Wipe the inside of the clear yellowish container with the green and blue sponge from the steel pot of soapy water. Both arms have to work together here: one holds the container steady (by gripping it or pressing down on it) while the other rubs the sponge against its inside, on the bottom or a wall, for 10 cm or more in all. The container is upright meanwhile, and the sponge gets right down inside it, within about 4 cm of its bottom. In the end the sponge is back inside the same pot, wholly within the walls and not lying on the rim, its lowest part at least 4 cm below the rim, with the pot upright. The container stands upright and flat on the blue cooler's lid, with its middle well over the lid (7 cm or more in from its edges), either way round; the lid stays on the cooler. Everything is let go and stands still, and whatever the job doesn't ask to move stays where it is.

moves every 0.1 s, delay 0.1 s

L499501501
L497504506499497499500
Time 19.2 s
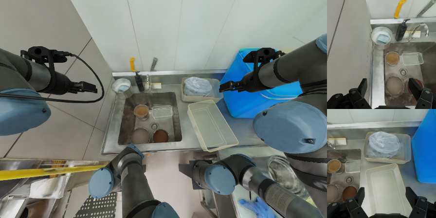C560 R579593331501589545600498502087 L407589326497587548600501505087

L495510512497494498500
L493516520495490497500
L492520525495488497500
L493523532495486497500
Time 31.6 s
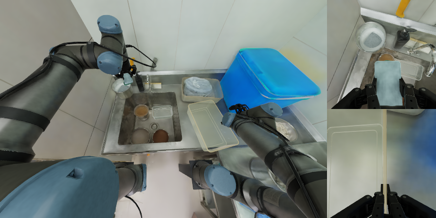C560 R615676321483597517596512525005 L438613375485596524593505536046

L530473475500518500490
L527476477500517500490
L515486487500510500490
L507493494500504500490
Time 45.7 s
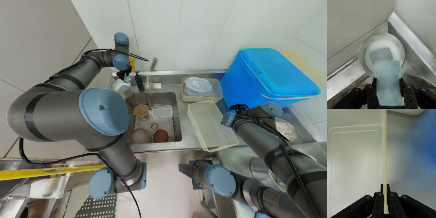C560 R615676321483597517596512525006 L413643405468594509548507587046

L460534504500487501490
L466528503500489501490
L492507500
hold
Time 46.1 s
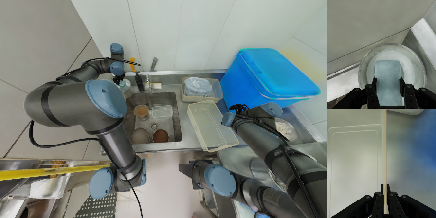C560 R615676321483597517596512525006 L399655407466594504533508594046

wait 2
L500504501
L500510501
L500514500
L500515500
L500515500
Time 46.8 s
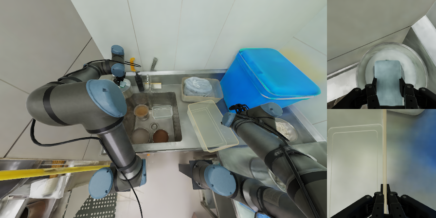C560 R615676321483597517596512525006 L399659407466594504533508594046

L500515500
L500515500
L500515500
L500515500
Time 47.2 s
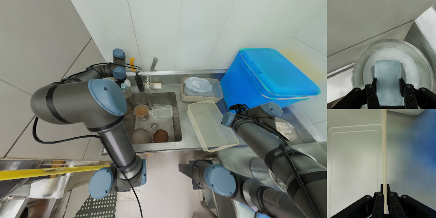C560 R615676321483597517596512525006 L399664407466594504533508594046

L500515500
L500514500
L500513500501500500490
L500509500
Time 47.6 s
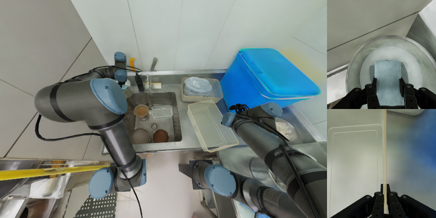C560 R615676321483597517596512525006 L399669407466594504533508594046

L500507500
L500504500500500500520
L500502500500500500520
L500501500500500500520
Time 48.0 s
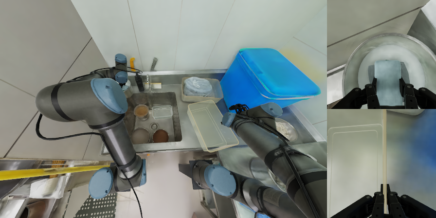C560 R615676321483597517596512525006 L399671407465594505533507594048

L500500500500500500515
hold
hold
L500489500
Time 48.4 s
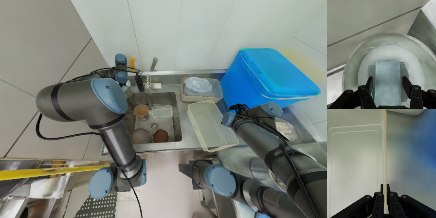C560 R615676321483597517596512525006 L399671407465594505533507594065

L500477499
L501458499
L503448498
L513444494
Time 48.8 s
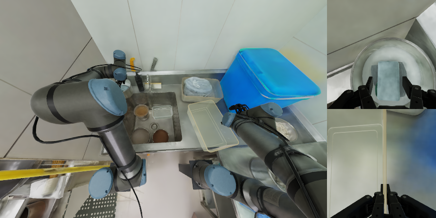C560 R615676321483597517596512525006 L399662407466594505533508594065

L521446489
L527453485
L526459485
L521471488
